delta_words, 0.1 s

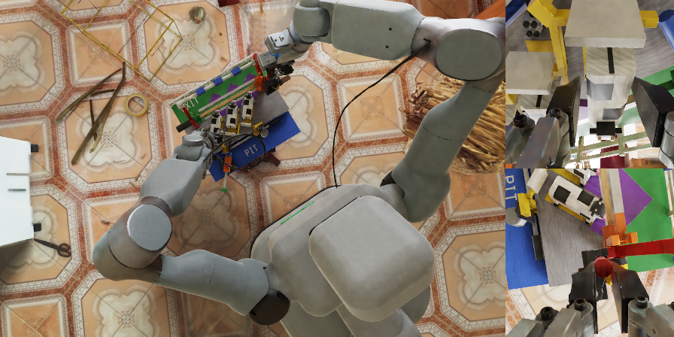R 53 1029 343, -29 95 -14, -42 1 91, 12. L -131 1162 199, 10 90 41, -99 6 12, 38. Camera 1533, 0 100 5, 100 0 0

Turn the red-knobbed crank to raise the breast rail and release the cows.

R right 0 tipaway 0 close 12 L left 3 up 18 near 8 tipaway 0 open 1
